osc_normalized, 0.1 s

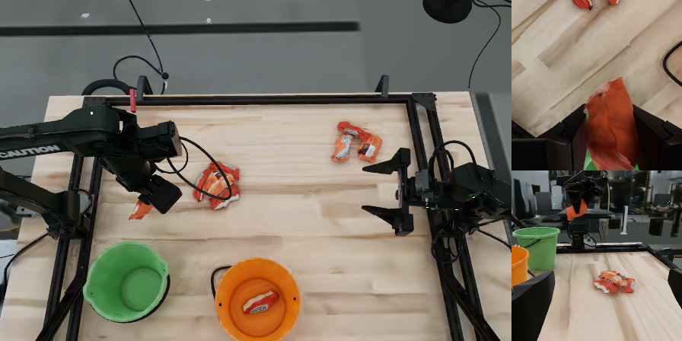R 24 -217 205, 10 99 1, 99 -10 3, 80. L 11 230 215, -11 -12 -99, -62 -76 16, 23. Camera -288 21 1040, 39 0 -92, -1 -100 0

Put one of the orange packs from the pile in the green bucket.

[0.000, 0.000, 0.000, 0.000, 0.000, 0.000, -1.00, -0.088, 0.026, 0.031, -0.016, -0.010, 0.018, 1.00]
